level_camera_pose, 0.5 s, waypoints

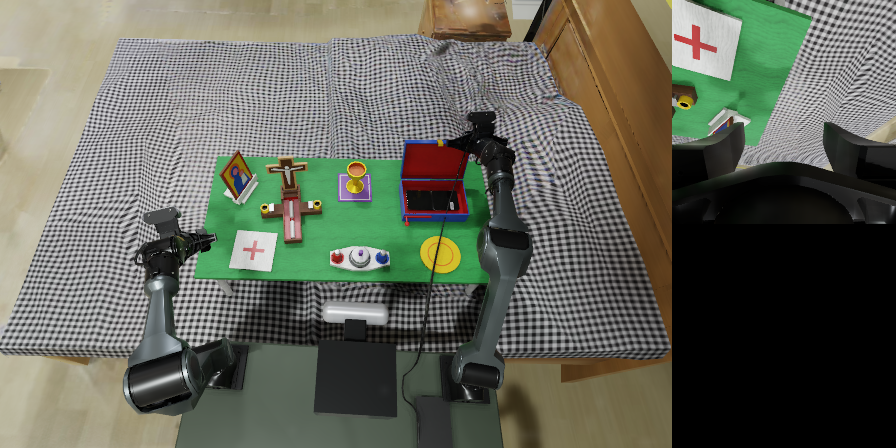R 405 898 782, -1 60 80, -100 0 -1, 15. L -356 887 420, -15 85 50, -96 0 -29, 71. Camera 1347, 1 88 47, 100 -2 0
R601724446499560580400500499015 L411722355485585550404500471071

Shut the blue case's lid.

R601724426500567574400500499010
